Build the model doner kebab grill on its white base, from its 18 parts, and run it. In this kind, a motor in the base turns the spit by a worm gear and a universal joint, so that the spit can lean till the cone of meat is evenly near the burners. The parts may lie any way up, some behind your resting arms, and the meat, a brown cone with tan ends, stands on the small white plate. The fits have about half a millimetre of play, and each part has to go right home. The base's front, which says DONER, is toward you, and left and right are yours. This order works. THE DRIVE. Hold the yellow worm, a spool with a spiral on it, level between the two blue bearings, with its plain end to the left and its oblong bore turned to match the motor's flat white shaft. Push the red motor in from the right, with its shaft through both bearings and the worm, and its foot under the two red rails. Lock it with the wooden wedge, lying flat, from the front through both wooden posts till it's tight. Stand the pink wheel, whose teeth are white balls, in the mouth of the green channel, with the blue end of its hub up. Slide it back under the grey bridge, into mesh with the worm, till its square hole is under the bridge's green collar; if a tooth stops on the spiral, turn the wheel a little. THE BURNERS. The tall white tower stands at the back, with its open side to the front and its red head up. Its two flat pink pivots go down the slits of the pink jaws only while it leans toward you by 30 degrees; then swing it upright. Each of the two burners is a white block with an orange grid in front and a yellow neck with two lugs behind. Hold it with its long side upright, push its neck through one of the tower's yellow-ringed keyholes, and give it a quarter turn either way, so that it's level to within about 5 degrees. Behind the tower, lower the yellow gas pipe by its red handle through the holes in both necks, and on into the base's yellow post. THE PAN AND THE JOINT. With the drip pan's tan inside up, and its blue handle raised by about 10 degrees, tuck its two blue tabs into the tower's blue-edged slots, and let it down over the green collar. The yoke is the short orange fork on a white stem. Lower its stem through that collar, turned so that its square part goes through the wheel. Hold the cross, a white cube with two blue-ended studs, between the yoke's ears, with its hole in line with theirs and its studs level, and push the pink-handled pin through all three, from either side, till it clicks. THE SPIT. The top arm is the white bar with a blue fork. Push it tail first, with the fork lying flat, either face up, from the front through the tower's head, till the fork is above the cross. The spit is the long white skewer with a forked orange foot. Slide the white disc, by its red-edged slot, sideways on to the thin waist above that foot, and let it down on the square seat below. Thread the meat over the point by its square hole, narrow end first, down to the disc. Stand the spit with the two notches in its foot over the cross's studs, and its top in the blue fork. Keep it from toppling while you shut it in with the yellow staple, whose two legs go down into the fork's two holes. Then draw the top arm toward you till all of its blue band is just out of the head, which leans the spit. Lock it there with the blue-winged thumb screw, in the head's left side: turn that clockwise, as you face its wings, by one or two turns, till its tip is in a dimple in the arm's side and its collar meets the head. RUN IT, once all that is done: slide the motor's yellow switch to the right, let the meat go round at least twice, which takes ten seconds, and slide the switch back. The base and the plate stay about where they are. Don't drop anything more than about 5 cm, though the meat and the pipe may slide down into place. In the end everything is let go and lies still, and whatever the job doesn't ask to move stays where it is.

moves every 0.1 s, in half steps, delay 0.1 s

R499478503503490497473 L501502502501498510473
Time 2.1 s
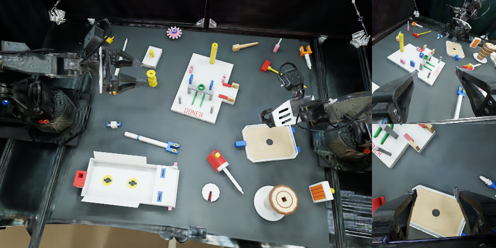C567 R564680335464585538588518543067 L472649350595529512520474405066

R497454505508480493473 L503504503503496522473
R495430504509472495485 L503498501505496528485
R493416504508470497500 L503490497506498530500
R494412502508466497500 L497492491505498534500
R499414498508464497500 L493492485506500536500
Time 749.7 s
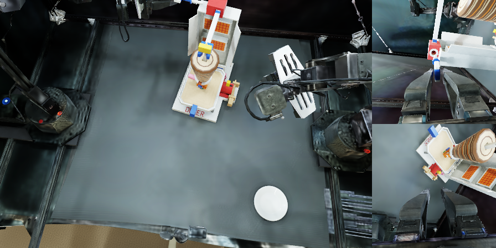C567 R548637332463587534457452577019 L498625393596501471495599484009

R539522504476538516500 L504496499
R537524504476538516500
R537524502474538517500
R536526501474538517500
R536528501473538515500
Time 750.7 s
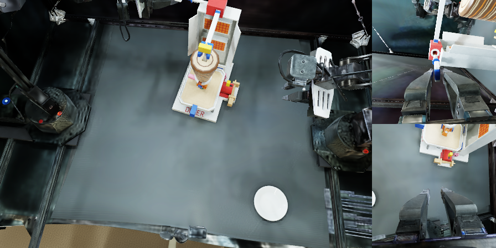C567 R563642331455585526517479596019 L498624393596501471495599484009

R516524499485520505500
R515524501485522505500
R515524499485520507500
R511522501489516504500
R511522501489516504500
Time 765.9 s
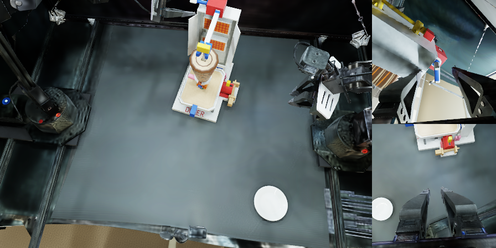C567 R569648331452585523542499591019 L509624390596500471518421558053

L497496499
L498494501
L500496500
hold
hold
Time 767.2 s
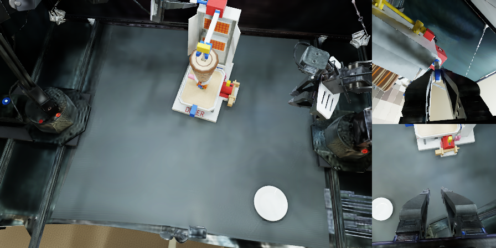C567 R569648331452585523542499591019 L508624390596500471517420558009

L499500498500500500492
L500500500498500501492
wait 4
L500500500519500494492
L500500500536500488492
L501500502547500484492
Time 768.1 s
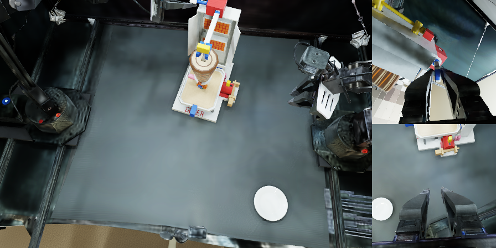C567 R569648331452585523542499591019 L508624390596500471516417553009

L500500500550500485492
L503502501550500485492
L503500501552500485492
L501500502552500485492
L503500501552500485492
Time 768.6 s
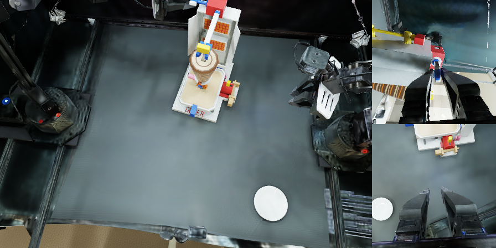C567 R569648331452585523542499591019 L508624390596499471505402517009

L503500501552500485492
L503498501552500485492
L502500499552500485492
L501500497552500485492
L501500497552500485492
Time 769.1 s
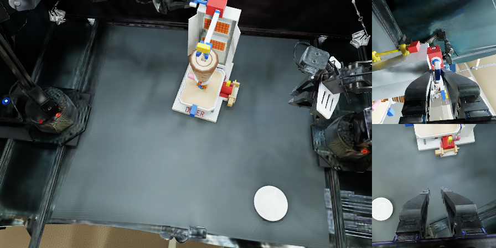C567 R569648331452585523542499591019 L508623390596499471493403478009

L502500499552500485492
L502500499552500485492
L502500499552500485492
L501498497552500485492
L503500497552500485492
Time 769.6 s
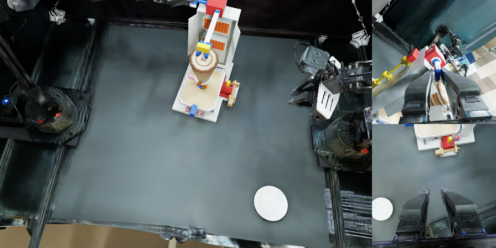C567 R569648331452585523542499591019 L508623390596499471482420443009

L503502497552500485492
L502502499550500485492
L501500497550500485492
L501502497550500485492
L501500497550500485492
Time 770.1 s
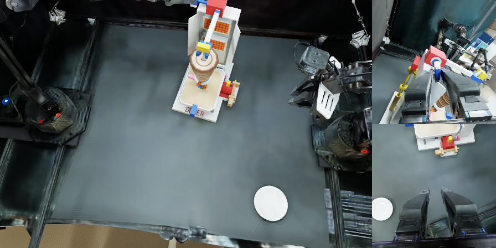C567 R569648331452585523542499591019 L508623390596500470474452416009

L503500495550500485492
L501502497550500485492
L501504496550500485492
L501502497548500486492
L501502496548500486492
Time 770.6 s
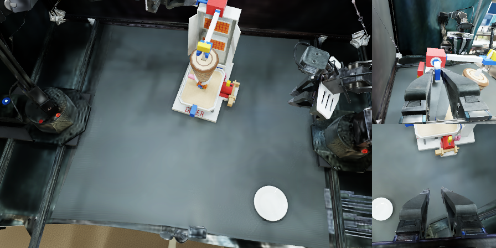C567 R569648331452585523542499591019 L508623390595500470470492405009

L499502496548500486492
L501504496547498484492
L499502496547498484492
L499502498547498484492
L501500497546500485492
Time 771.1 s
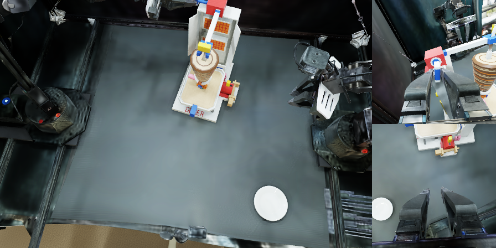C567 R569648331452585523542499591019 L508623389596501470472533410009

L501502496546500487492
L499502496546500487492
L499502496547500484492
L499502498547498484492
L500502500546498485492
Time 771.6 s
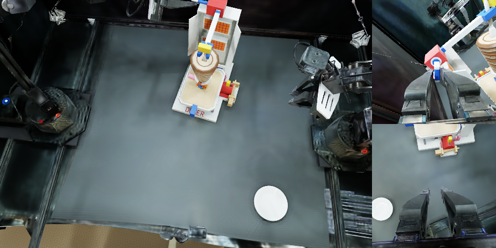C567 R569648331452585523542499591019 L508624389595501470477568431009

L499502498527498491492
L499500498509498497492
hold
hold
hold
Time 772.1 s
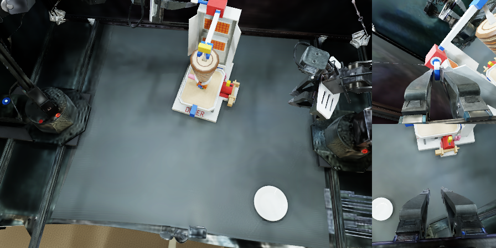C567 R569648331452585523542499591019 L509624389596501471481580443009

hold
hold
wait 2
L500500500500500500540
L500500500500502500540
L499500503500500500536
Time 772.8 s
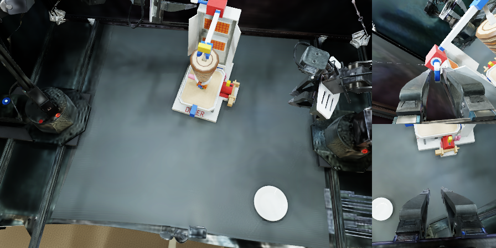C567 R569648331452585523542499591019 L508624389596501471482580442028

L500502500500500500516
hold
L501504502
hold
hold
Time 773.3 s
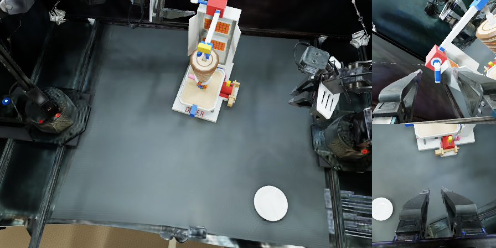C567 R569648331452585523542499591019 L508624389596501471482580443053

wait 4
L501502502456500513500
L501502502412500527500
L501500502389502535500
L503496501389502533500
L503494503389500533500
L503496501389502535500
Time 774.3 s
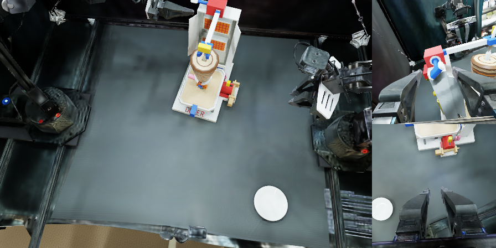C567 R569648331452585523542499591019 L508624389596501471471516406053

L503492501389502533500
L503494503389502533500
L503494503389500533500
L503492503389500535500
L503492503391502532500
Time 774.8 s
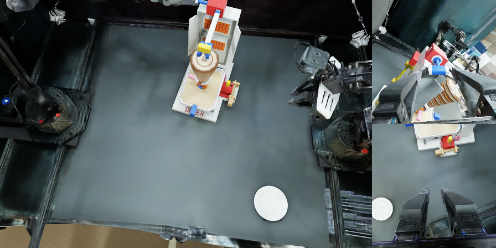C567 R569648331452585523542499591019 L508624389596500471481426436053

L503494503391502534500
L501496502391502532500
L503494501391500532500
L503494501389500533500
L502498499389502535500
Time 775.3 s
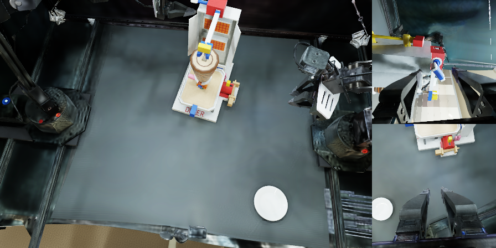C567 R569648331452585523542499591019 L509624390596500471506403523053

L501502496432502523500
L501504496473502509500
L501504496
L501502496
L501504496
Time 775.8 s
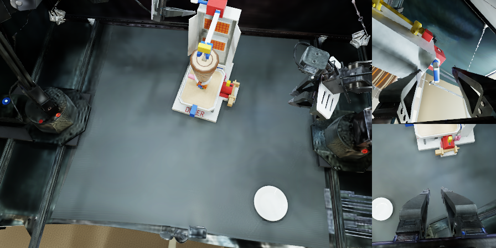C567 R569648331452585523542499591019 L509624391596500471517420558053

L501504496
L501502497
L501504496
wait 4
L500500500500500500460
L500500500500500500460
L500500500500500500460
L500498500502500499479
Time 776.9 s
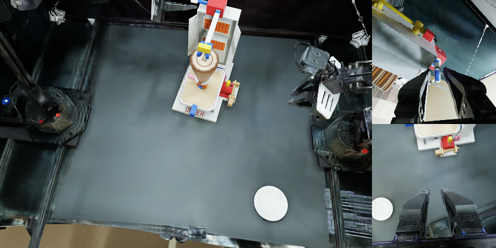C567 R569648331452585523542499591019 L509624390596500471518420558015

L500498500500500500492
L500498500500500500492
L500498500500500500492
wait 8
L500498500517500494492
L500500500534500489492
L501500502546500487492
L501500502550500485492
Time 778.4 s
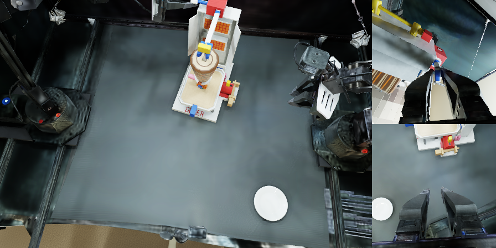C567 R569648331452585523542499591019 L509624390596499470515414549009

L500500500500500500492
L500500500500500500491
hold
L501500502508500497491
L501502502506500498492
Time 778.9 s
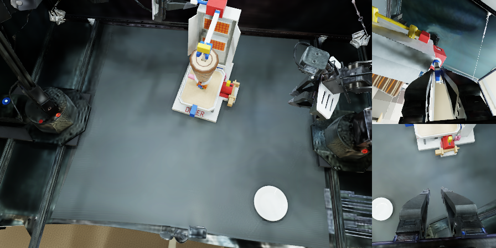C567 R569648331452585523542499591019 L509624390596500470513410543009

L500500500506500498492
L500502500506500498526
L500500500506500498526
L500500500502500499519
hold
hold
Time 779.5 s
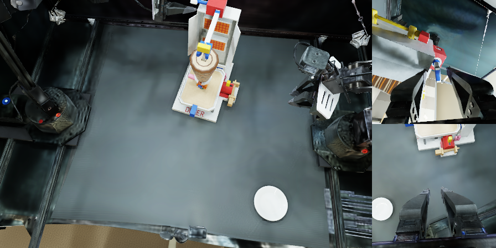C567 R569648331452585523542499591019 L509624390596500470512409540033

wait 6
R492496513511496501506 L472494497504504501500
R484488527520490504506 L443484494511506501500
R486492522518490503500 L446484497509502501500
R486490522520488502500 L471480470514508504500
R484490527523488501500 L494480437519516506500
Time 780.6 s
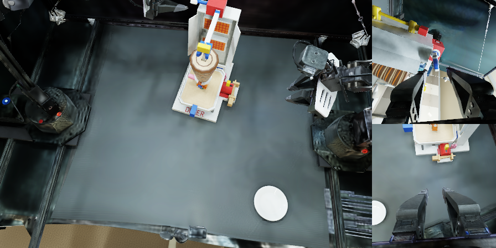C567 R567647334450582528537492592025 L502622390595502468514407535033

R484490527522488501500 L501480428522518508500
R480490528525486500500 L501484420524520509500
R477486533527482499500 L496490419525520511500
R480488528523486499500 L495488436522516508500
R468506532515488495500 L493494435522516509500
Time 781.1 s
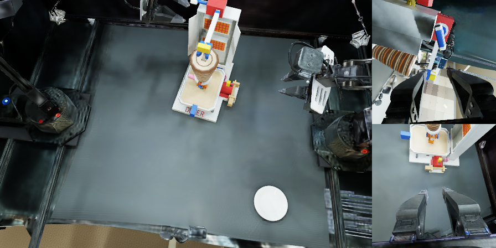C567 R563645339446576536526475593025 L501621375589515457524405518033

R453522537511484490500 L489496428525518513500
R458518533508490493500 L490494440522516509500
R459526529492498496500 L489500442520514510500
R456540525481502494500 L486510446521514512500
R456546532475506494500 L483514442521514512500
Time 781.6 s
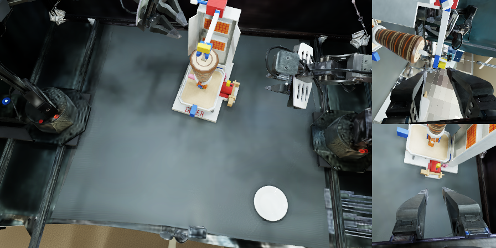C567 R555651345449579534515469594025 L499622362581530450534406500033

R458548537474510498500 L481518443522514514500
R457550542473512501500 L478526446522514516500
R459546541474514504500 L476530447522514514500
R463544548477516506500 L472532448522514516500
R465544554477518508500 L468534449525512517500
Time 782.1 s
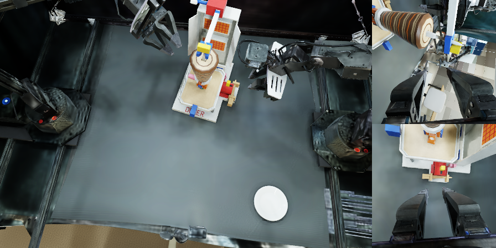C567 R547664353454586521520487597025 L495626350571546447542412480033

R471534552482518508500 L471532457522510514500
R470538542487514506500 L465534459528512514500
R463546535492510507500 L458540457533514516500
R472528522496506506500 L454540458537516515500
R484506514500504506500 L452540463539516514500
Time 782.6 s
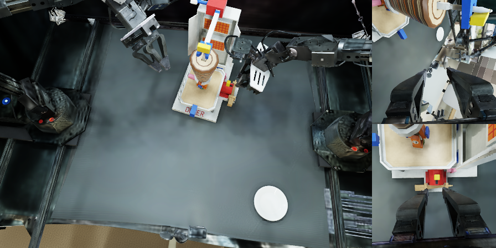C567 R541676361454588515529499596025 L487632340560564452548424457033

R492490507 L451538474542514511500
R494486506 L451534480543514509500
R496488506 L454528490544514504500
R497488505 L456524496544514504500
R497488505 L461520503544512500500
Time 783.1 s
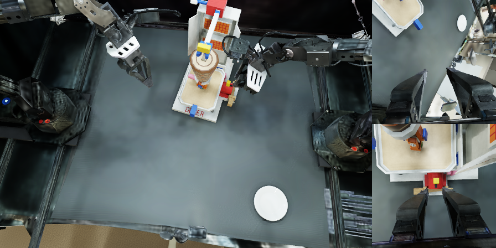C567 R540678362453587515530499595025 L477638334550581468545444430033

R497488505 L464516506544512500500
R497490505 L464520512544512498500
R499492503 L463522516544512498500
R498494501 L460530520544510498500
R498496501 L461534522542510499500
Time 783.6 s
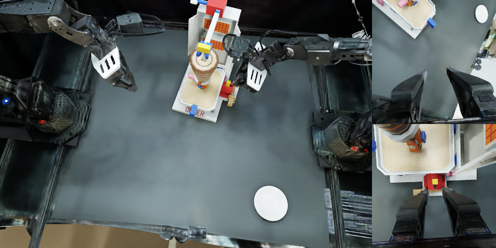C567 R540677362453587516530499595025 L467640335549587491537469412033

L474530517529508499500
L482528516525508500500
L483530518523506501500
L484530516523506501500
L485526513519506500500
